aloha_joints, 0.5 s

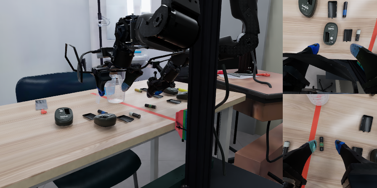R joints -8 11 -29 88 10 -19 -36, 263 -57 49, 60 13 -79, 20 -98 -1, 47. L joints 27 -25 5 121 -20 18 65, 189 188 113, 40 1 -92, 3 -100 0, 79. Camera -405 620 289, 71 -66 -24, -68 -73 0
[0.463, -0.439, 0.086, 2.117, -0.354, 0.310, 1.141, 0.87, -0.134, 0.198, -0.503, 1.538, 0.175, -0.332, -0.632, 0.52]

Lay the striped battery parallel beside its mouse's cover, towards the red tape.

[0.463, -0.439, 0.086, 2.117, -0.354, 0.310, 1.141, 0.88, -0.098, 0.144, -0.549, 1.418, 0.165, -0.341, -0.602, 0.50]
